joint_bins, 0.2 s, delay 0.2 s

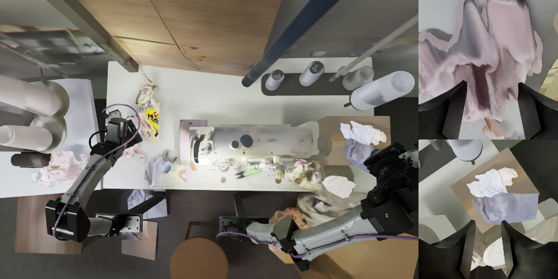R joints -55 115 143 -70 -16 -13, 306 -641 347, 63 -44 -64, -57 -82 0, 34. L joints -12 105 65 -27 -14 -31, 378 221 31, 42 17 -89, 37 -93 0, 64. Camera 299 -195 1068, 7 7 -100, 1 -100 -7

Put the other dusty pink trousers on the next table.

128 128 128 128 128 128 101 128 128 128 128 129 129 39
